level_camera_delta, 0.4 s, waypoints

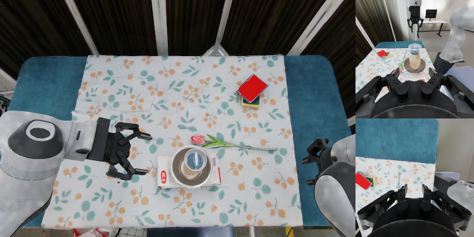R 362 606 92, 0 100 0, 1 0 -100, 44. L -76 604 136, 86 51 -6, -7 1 -100, 85. Camera 843, 1 93 37, 100 -1 0

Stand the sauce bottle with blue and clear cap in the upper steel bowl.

R500500500500500500501 L499499495499500499501
